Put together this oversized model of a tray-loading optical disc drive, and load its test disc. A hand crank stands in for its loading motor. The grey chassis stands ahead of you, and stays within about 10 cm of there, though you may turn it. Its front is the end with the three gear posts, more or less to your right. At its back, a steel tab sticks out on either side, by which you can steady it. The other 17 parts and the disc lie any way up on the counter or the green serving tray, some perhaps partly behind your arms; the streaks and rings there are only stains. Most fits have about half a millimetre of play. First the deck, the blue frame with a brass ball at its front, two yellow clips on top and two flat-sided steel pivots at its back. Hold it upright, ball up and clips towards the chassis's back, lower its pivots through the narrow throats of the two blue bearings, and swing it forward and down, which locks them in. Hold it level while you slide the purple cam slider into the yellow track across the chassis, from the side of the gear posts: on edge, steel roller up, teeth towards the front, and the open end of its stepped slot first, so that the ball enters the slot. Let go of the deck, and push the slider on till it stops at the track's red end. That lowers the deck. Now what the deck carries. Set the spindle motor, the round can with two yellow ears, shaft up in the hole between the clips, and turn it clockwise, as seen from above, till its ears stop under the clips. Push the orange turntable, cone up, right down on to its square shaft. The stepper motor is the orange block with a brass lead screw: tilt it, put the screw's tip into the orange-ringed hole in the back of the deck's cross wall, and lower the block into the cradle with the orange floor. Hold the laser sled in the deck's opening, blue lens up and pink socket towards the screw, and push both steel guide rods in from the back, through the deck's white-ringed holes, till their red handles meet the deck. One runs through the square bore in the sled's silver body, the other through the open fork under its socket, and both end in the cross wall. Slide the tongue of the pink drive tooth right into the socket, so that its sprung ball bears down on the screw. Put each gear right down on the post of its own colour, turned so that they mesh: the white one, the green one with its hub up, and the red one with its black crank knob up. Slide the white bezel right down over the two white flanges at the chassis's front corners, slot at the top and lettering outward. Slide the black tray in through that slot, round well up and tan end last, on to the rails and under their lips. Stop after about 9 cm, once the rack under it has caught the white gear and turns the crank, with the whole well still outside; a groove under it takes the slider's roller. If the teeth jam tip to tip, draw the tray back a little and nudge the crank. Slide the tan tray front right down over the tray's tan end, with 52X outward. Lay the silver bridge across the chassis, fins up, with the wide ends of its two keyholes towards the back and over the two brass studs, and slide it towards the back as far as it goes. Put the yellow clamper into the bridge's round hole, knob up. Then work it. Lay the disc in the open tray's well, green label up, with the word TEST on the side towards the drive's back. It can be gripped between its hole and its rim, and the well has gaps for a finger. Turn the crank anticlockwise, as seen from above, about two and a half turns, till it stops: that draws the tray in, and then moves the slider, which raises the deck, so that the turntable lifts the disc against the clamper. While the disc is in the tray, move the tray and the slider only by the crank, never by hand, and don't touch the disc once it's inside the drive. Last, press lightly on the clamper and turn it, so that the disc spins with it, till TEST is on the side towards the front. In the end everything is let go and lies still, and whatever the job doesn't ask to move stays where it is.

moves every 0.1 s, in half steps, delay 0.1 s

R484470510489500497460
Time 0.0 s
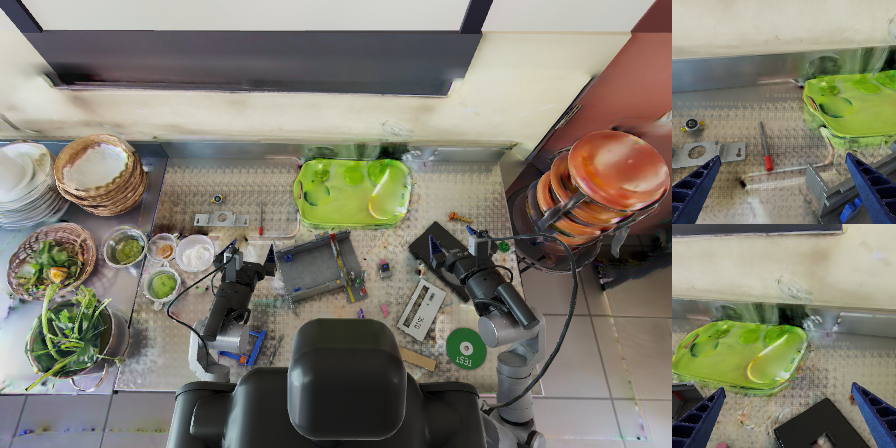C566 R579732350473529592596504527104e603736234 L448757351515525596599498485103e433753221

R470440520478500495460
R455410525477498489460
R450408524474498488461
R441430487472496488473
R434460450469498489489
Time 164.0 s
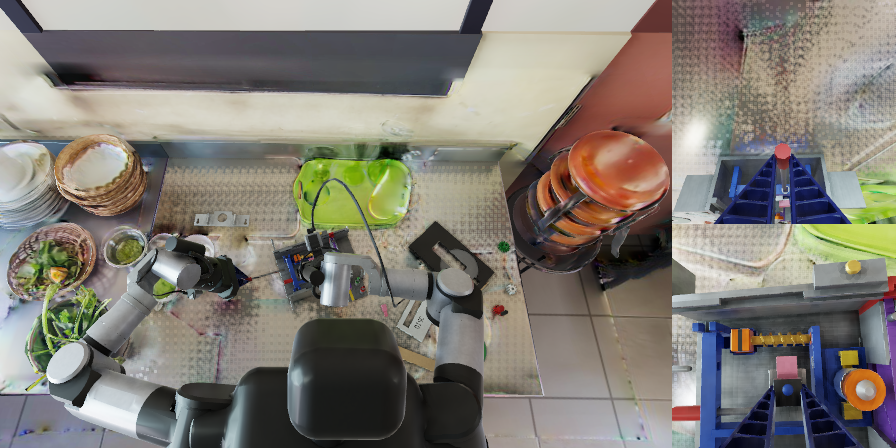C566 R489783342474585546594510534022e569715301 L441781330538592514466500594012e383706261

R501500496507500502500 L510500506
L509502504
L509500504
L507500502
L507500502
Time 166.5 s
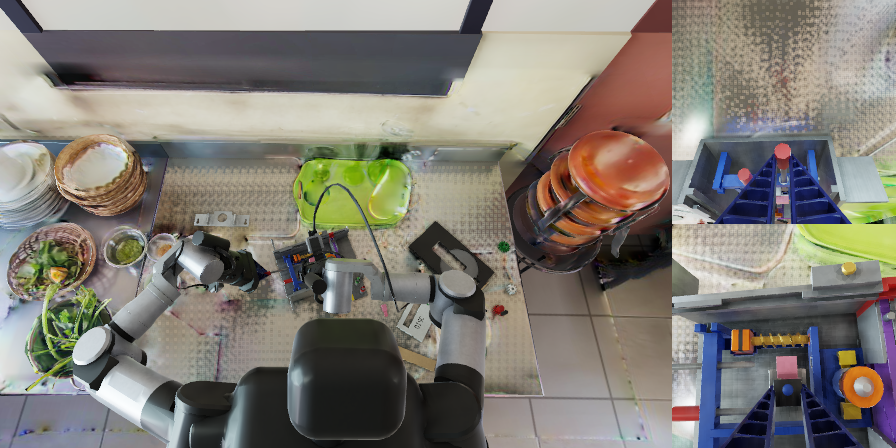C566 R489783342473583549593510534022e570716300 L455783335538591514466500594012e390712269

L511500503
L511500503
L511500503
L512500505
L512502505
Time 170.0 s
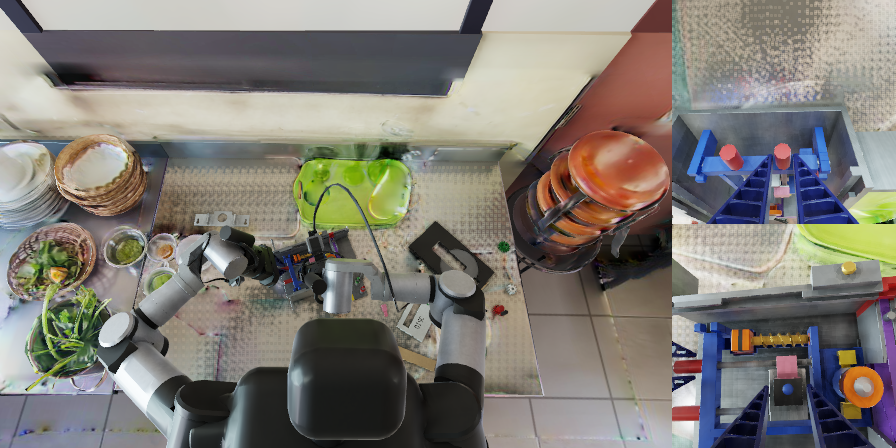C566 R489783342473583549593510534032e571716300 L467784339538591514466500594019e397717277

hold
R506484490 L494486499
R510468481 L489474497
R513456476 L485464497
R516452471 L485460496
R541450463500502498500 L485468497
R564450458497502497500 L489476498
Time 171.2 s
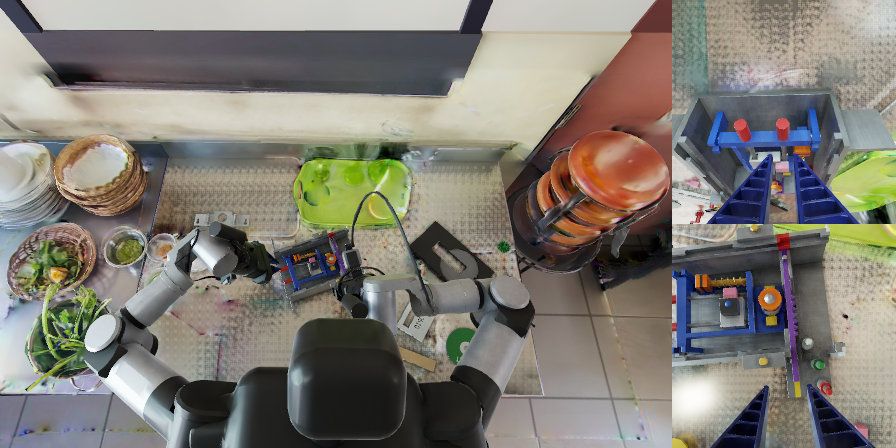C566 R518765323480586548595505530032e594706293 L464775338538591514466500594019e394712276

R589548450495506495500
R579576452492506494500
R571594454492504494500
R557582462494504493500
R546564470495504495500
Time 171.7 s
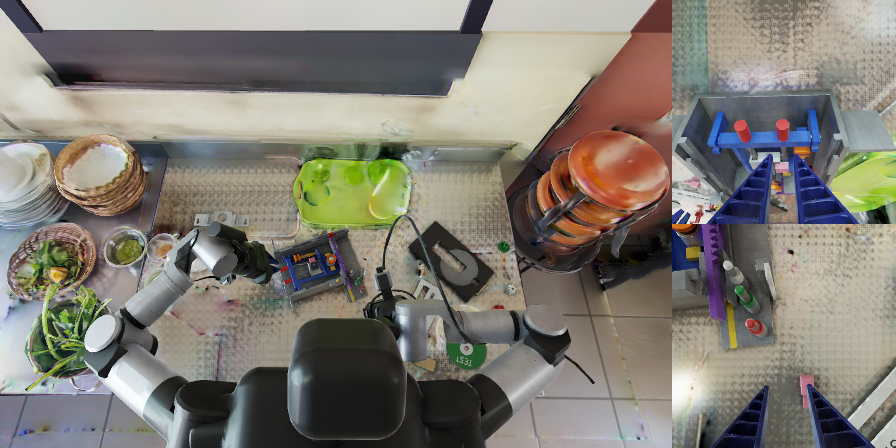C566 R539780312487588546597501526032e610706278 L464775338538591514466500594019e394712276

R523532484
R511512493e503510489
Re499510496
hold
hold
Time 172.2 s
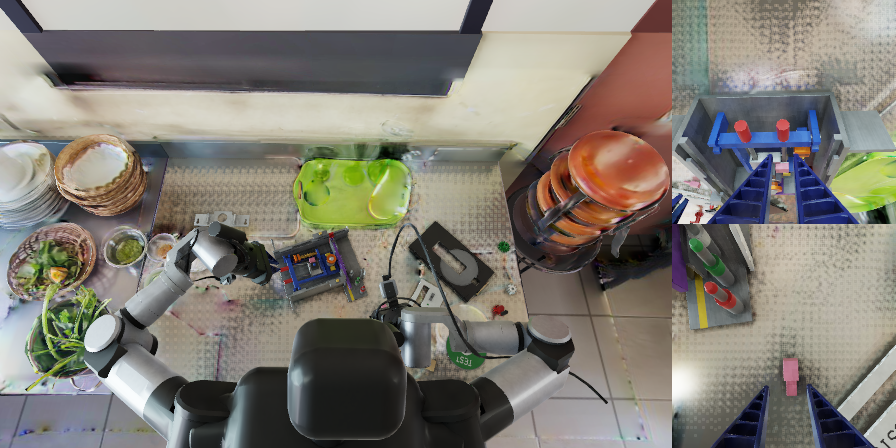C566 R543786309488589544597501525032e613709273 L464775338538591514466500594019e394712276

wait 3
R502506501501500498506
R503510503501500498506
R502514501500498500500
R503512503
R505512503
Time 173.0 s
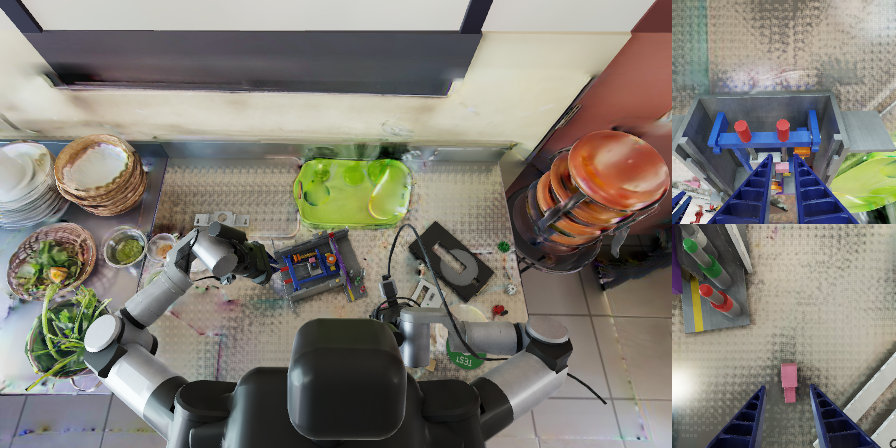C566 R543788310488588545597500525037e612710272 L464775338538591514466500594019e394712276

R501512504501500498500
R499514504
R500514500
R500512502
R499512502
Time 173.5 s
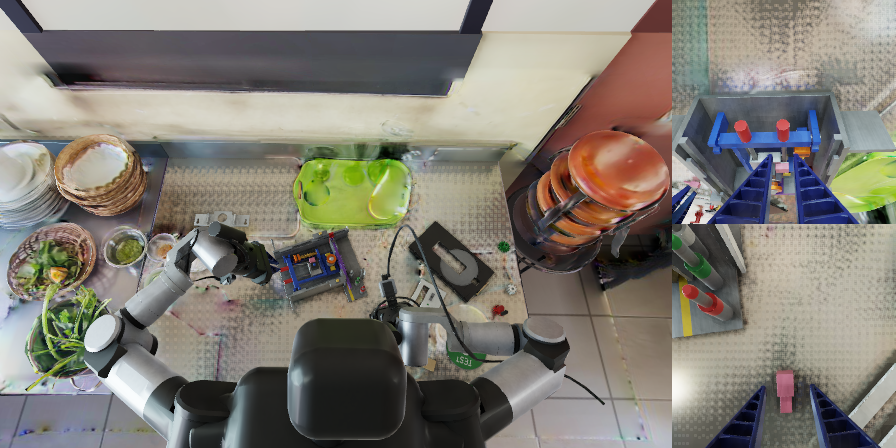C566 R543791312489588546597499525037e612711272 L464775338538591514466500594019e394712276

R497514505
R499512502
R500508500
hold
hold
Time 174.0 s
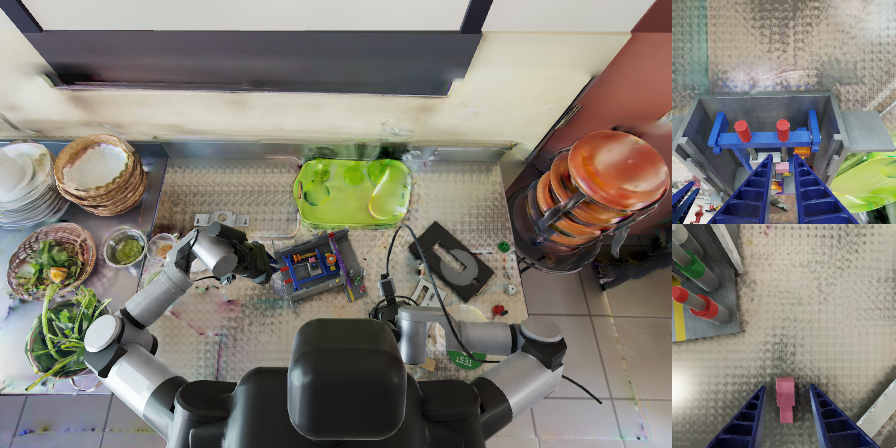C566 R543793313489588546597499525037e611712272 L464775338538591514466500594019e394712276

hold
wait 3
R500500500500500500462
R500500500500500500462
R500500500500500500477
R500500500500500500488
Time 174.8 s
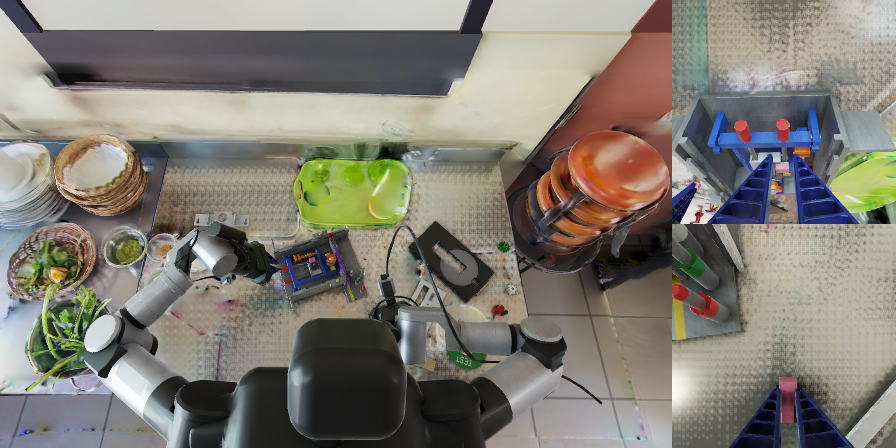C566 R543793313489588546597499525013e611712273 L464775338538591514466500594019e393712276

R500500500500500500488
R500500500500500500488
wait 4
R491462506 L485490506500500500540
R484424510498498500490 L471482509500500500540
R454404538497496503490 L468482514500498502540
R432406558493496504490 L476484510500500502527
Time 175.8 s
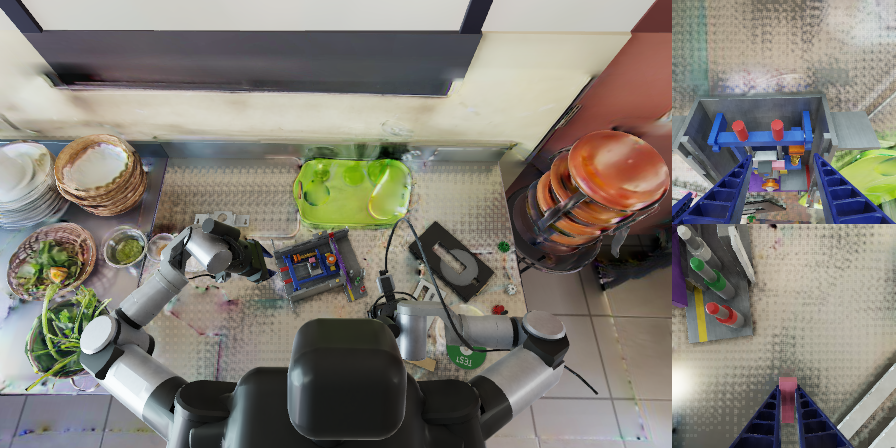C566 R540784313489590543597499526013e609709277 L460773339538592513466500594057e392710275

R418412571493496504490 L487490507500500500514
R420420571492498502490 L495496505
R411450575492498502490
R404476581492496502490
R404496579490498502490
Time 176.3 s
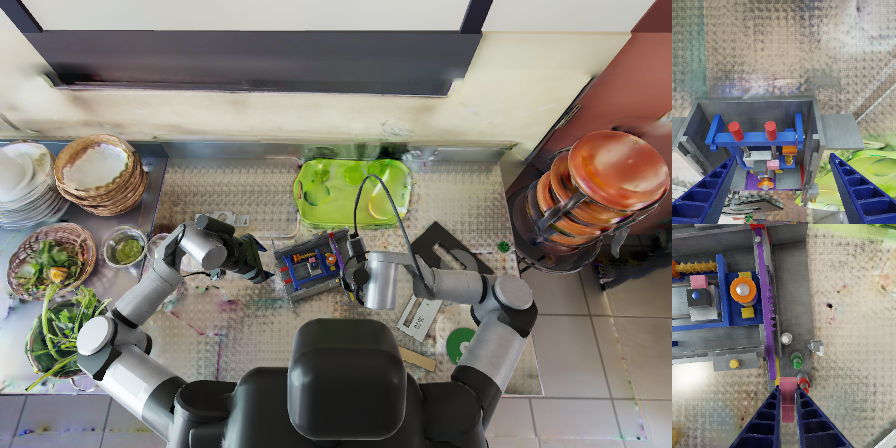C566 R518767330485593534595504530013e589704296 L458772340538592513465501594077e392709275

R404502579490500502490
R403518577488498501490
R407530576488498501490
R423540564490500500490
R437544554492502500490
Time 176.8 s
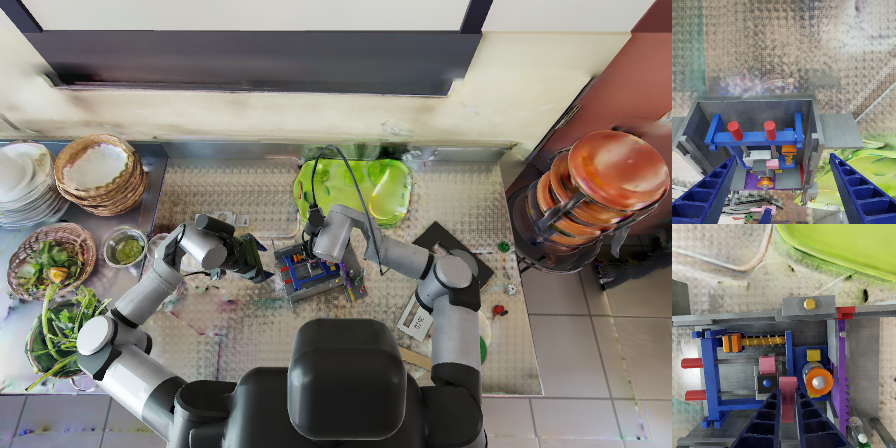C566 R493772349482596524594509534013e561704305 L458771340538592513465501594077e392709275

R468540530494502501490
R494532510
R504518501
R500506498
hold
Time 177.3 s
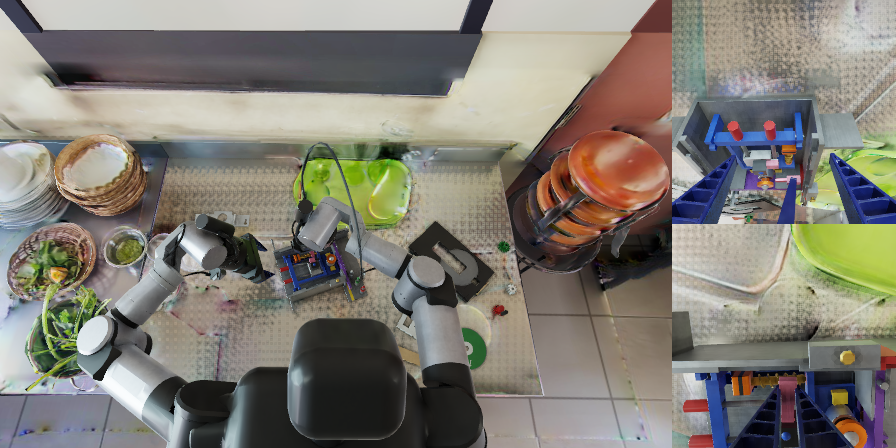C566 R486779354482596521594511533013e549706305 L458771340538592513465501594077e392709275

hold
R498504499500498498490
R493506496498496499490
R493504496498496499490
R496506499
R498510500
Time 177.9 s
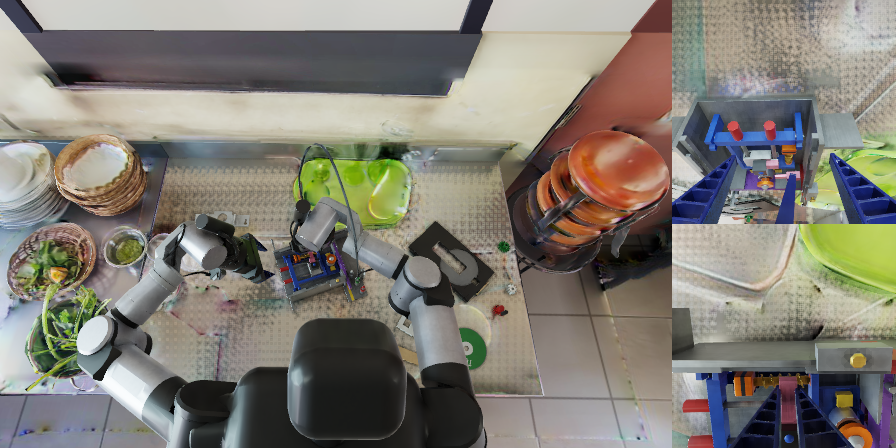C566 R485781354482597519593510535013e547706305 L458771340538592513465501594077e392709275

R499510502
R499510502
R497508505
R499506504
R499506504e499490502
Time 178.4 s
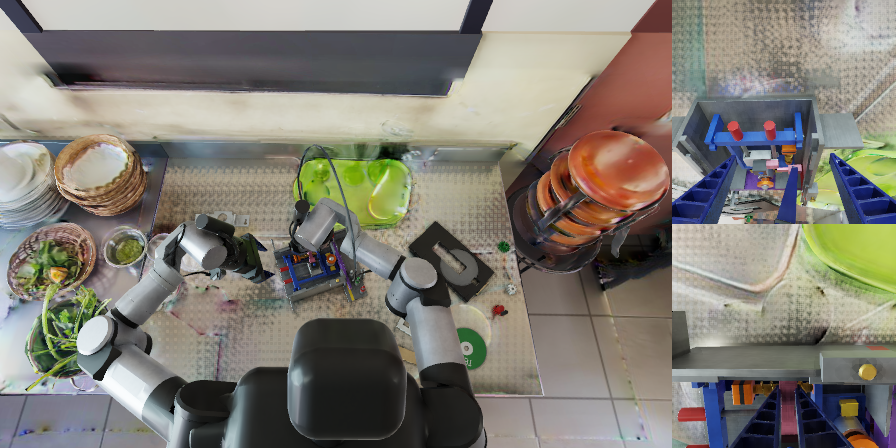C566 R485783354482597519593510535013e545706304 L458771340538592513465501594077e392709275

R497506505e499490502
R504504507
R500506502
R498506500
R500504498
